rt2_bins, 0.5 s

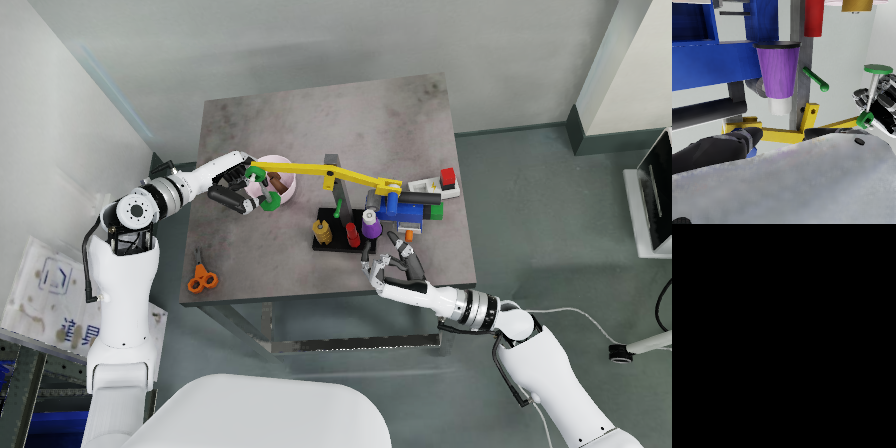R 477 -54 152, 88 47 5, -47 88 1, 33, tips -39 123 190, -45 174 208, -50 121 152, -70 125 143, -91 130 136. L 552 154 188, 1 -78 -62, 100 3 -3, 20, tips 22 100 201, 22 157 213, 33 118 159, 55 122 155, 77 127 151. Camera 123 -129 908, 44 18 -88, 9 -98 -15

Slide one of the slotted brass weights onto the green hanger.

0 128 128 128 128 128 128 154 128 128 128 128 128 128 128 128 128 128 128 128 128 128 128 112 145 129 166 101 155 178 128 126 128 128 130 128 128 128 128 128 128 128 128 128 128
